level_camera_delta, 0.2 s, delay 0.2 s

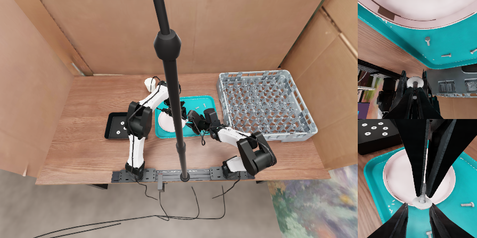R 41 888 468, -72 54 44, 49 -7 87, 23. L 20 862 483, 55 78 -31, 47 2 88, 3. Camera 989, -1 87 49, 100 2 0

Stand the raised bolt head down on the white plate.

R516491494495503502510 L479501511507501512497
